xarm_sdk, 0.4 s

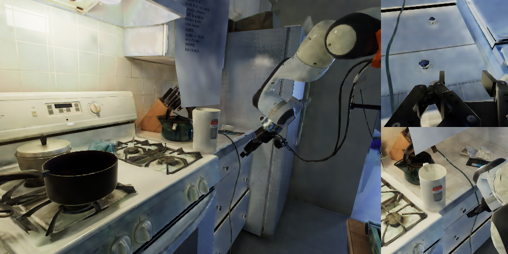R 573 -329 180, 55 10 -83, 2 99 14, 60. Camera 275 661 514, 52 -83 -21, -84 -55 7
arm.set_servo_cartesian([572.7, -328.9, 180.5, 170.5, 32.6, 173.6])
arm.set_gripper_position(578)

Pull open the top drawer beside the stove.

arm.set_servo_cartesian([609.6, -378.5, 152.6, 171.1, 36.4, 175.0])
arm.set_gripper_position(583)
